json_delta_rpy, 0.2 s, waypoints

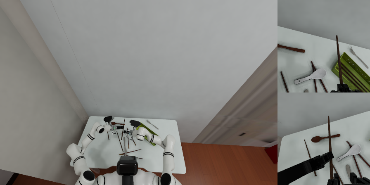R 413 65 246, 40 44 -81, -1 -88 -48, 28. L 471 108 225, 41 -44 -80, -3 -88 48, 5. Camera -73 -64 1306, 70 1 -72, 1 -100 0

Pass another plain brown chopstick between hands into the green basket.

{"right": {"position": {"x": -2.2, "y": 11.0, "z": 6.5}, "rotation": {"roll": 0.5, "pitch": 0.0, "yaw": -0.4}}, "left": {"position": {"x": -2.1, "y": -12.2, "z": 8.4}, "rotation": {"roll": -1.4, "pitch": -0.1, "yaw": -0.9}, "grip": 0.00}}
